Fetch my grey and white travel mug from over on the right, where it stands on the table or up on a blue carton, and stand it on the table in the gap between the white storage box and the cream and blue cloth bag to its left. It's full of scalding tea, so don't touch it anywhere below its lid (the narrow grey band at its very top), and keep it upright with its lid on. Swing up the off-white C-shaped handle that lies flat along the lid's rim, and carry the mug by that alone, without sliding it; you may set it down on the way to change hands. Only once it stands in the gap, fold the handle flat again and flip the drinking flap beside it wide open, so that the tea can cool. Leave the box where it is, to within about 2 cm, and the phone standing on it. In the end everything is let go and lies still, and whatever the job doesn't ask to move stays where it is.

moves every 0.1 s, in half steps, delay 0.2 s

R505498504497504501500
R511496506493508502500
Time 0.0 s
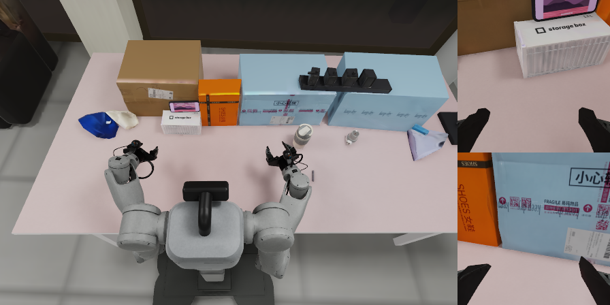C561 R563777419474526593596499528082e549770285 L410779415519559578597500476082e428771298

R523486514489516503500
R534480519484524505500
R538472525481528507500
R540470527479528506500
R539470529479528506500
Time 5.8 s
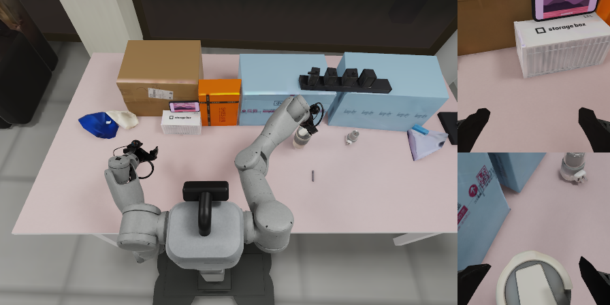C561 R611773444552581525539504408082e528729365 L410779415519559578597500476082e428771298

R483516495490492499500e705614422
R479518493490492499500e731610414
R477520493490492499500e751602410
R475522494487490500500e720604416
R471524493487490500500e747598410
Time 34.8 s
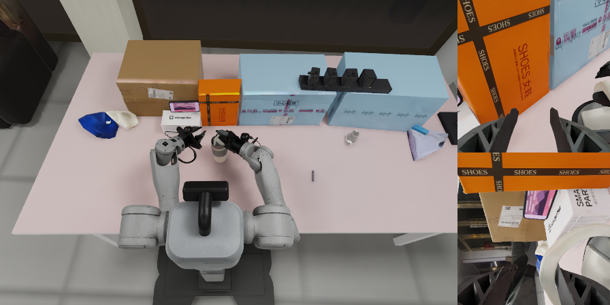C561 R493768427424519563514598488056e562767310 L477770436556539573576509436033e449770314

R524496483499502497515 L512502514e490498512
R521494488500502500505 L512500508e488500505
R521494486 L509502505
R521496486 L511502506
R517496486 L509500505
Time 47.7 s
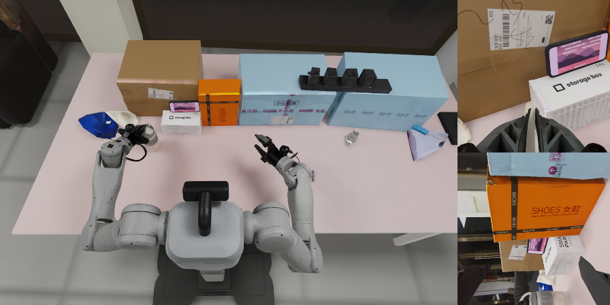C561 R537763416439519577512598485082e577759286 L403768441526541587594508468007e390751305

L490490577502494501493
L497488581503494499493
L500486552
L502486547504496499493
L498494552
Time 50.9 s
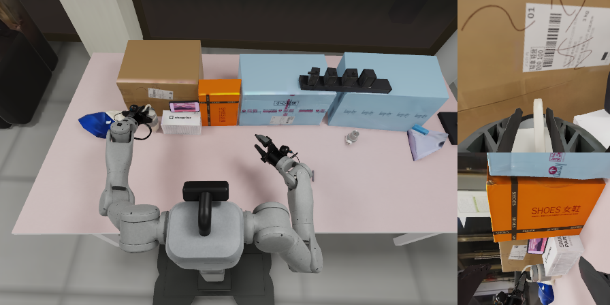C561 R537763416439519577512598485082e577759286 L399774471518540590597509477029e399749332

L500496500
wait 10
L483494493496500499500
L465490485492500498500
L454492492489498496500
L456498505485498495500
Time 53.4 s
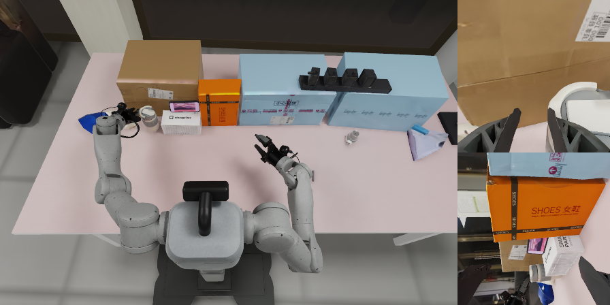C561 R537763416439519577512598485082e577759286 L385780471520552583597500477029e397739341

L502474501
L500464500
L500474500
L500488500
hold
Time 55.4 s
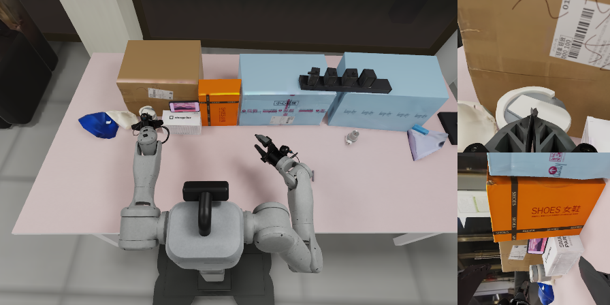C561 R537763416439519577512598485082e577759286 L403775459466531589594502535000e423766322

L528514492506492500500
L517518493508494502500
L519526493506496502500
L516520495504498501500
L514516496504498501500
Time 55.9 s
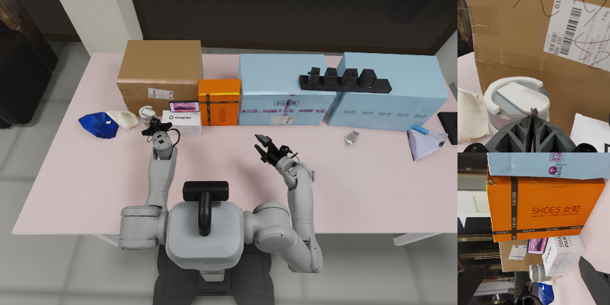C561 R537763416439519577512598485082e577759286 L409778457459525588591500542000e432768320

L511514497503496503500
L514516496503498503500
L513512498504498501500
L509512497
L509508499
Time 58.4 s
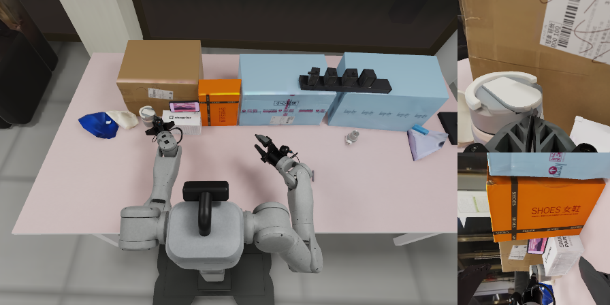C561 R537763416439519577512598485082e577759286 L408782463455521587589500546000e434766326

L488478505
L488476505
L491482503
L493492502
L496498501
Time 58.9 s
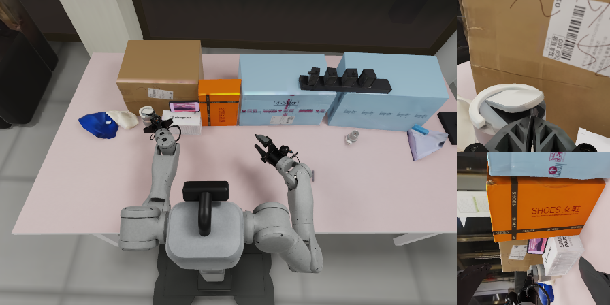C561 R537763416439519577512598485082e577759286 L406778464455521587589500546000e433766327

hold
hold
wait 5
L492484504
L485468508496500499500
L471456512493500496500
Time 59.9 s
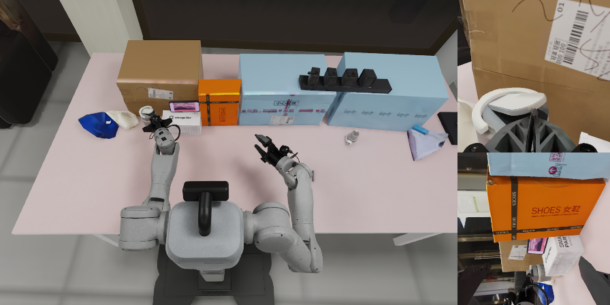C561 R537763416439519577512598485082e577759286 L405777464455521587589500546000e432765328

L462452515494500494500
L451460516491500495500
L446470517491500495500
L442484517491498495500
L440500519489498494500
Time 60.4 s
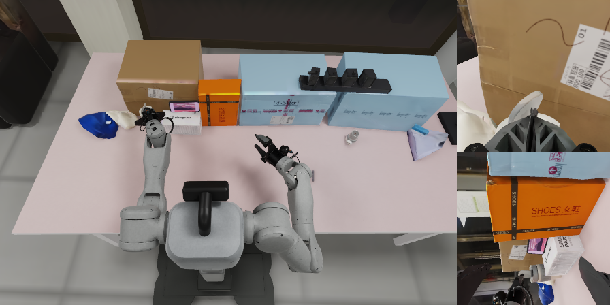C561 R537763416439519577512598485082e577759286 L396769468457531585589500545000e428762333

L446514517493500496500
L452520514496500499500
L473518506
L482518505
L486522506
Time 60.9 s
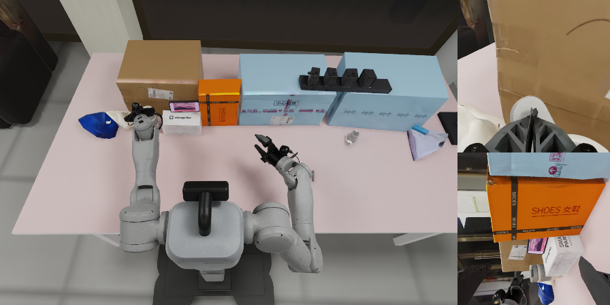C561 R537763416439519577512598485082e577759286 L384772471458537583589500545000e423758338

L489522503
L496508501
hold
L500492500
L502484501
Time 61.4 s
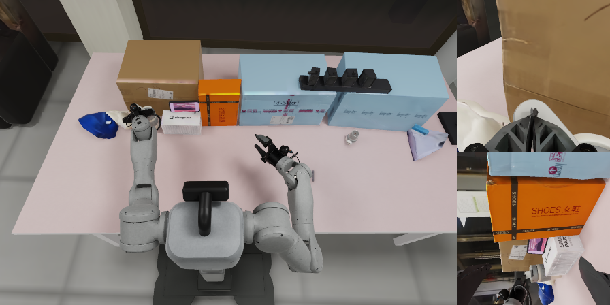C561 R537763416439519577512598485082e577759286 L382775472458537583589500545000e422757339

L502470501
L500462500
L498472499
L498490499
hold
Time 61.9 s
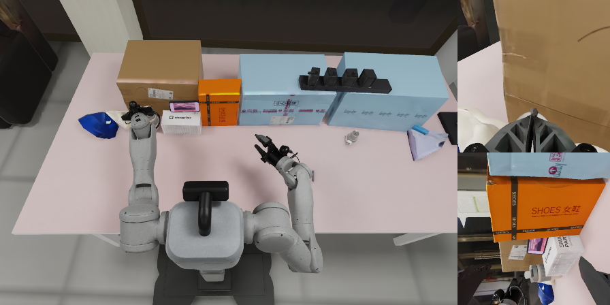C561 R537763416439519577512598485082e577759286 L382769472458537583589500545000e422757339

hold
L506490489495498496540
L511478478491498495540
L522456465490500493540
L526448452486500491540
L530436446484500491539
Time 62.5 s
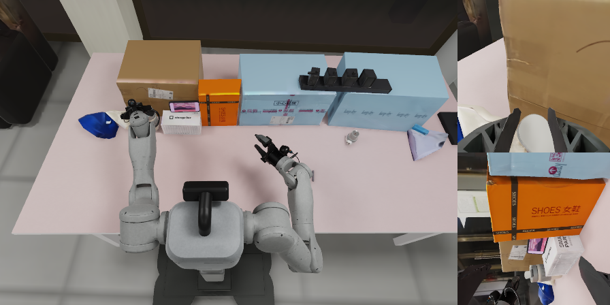C561 R537763416439519577512598485082e577759286 L384765467459544580589500546042e421757339

L534432446482500490524
L534426446483500488508
L529422436477502493500e374442502
L521442448480502498500e407452502
L516462463485504501500e441466500
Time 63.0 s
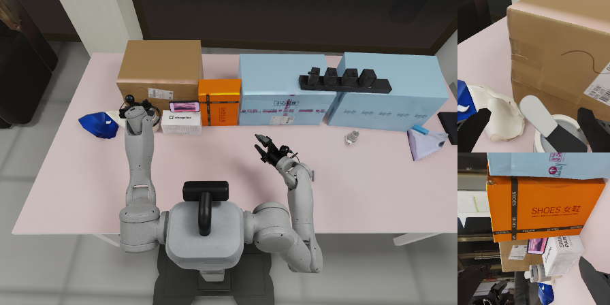C561 R537763416439519577512598485082e577759286 L391751455464559572588497547081e415754339

L505480483494502505500e473484500
L499496496
hold
L503504499
hold
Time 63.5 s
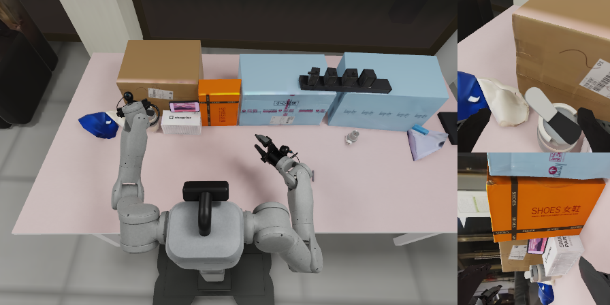C561 R537763416439519577512598485082e577759286 L392747451464561570589500546081e407750339

hold
hold
hold
hold
hold
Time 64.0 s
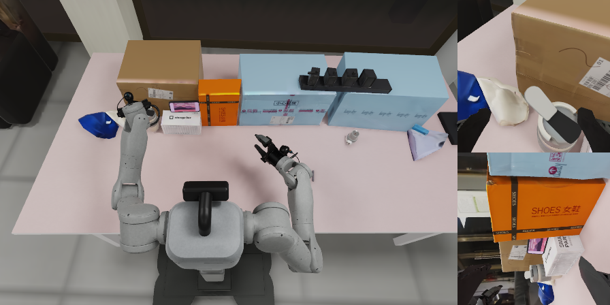C561 R537763416439519577512598485082e577759286 L392747451464561570589500546081e407750339

hold
hold
hold
hold
hold
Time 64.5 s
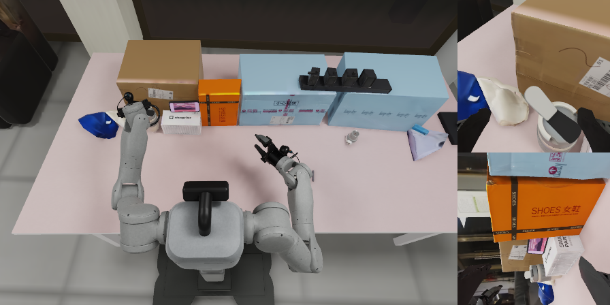C561 R537763416439519577512598485082e577759286 L393747451464561570589500546081e407750339

hold
hold
hold
hold
hold
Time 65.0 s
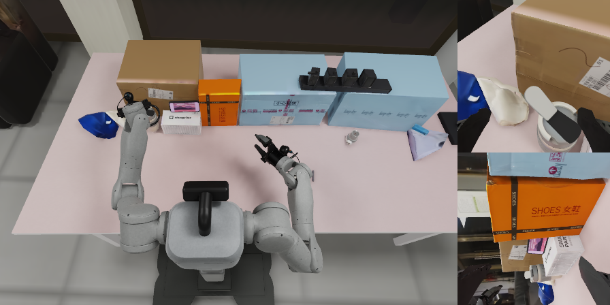C561 R537763416439519577512598485082e577759286 L393747451464561570589500546081e407750339

done
